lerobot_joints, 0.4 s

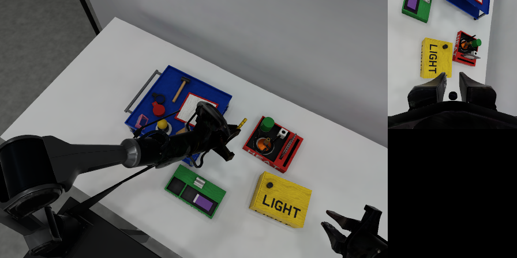R joints -13 87 -61 36 54 50, 344 -239 269, 41 43 -80, 85 15 51, 21. L joints -30 110 -58 8 -22 -17, 445 41 223, 77 -49 -41, 45 87 -19, 7. Camera 167 1 835, 34 20 -92, 52 -86 0
{"right_j1.pos": -12.5, "right_j2.pos": 86.5, "right_j3.pos": -61.0, "right_j4.pos": 35.5, "right_j5.pos": 53.6, "right_j6.pos": 50.1, "right_grip.pos": 22, "left_j1.pos": -30.2, "left_j2.pos": 110.3, "left_j3.pos": -58.4, "left_j4.pos": 8.3, "left_j5.pos": -22.4, "left_j6.pos": -17.2, "left_grip.pos": 7}

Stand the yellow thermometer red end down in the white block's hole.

{"right_j1.pos": -10.9, "right_j2.pos": 90.7, "right_j3.pos": -62.9, "right_j4.pos": 41.6, "right_j5.pos": 54.9, "right_j6.pos": 59.2, "right_grip.pos": 22, "left_j1.pos": -36.8, "left_j2.pos": 119.5, "left_j3.pos": -58.4, "left_j4.pos": 7.9, "left_j5.pos": -41.8, "left_j6.pos": -21.2, "left_grip.pos": 0}
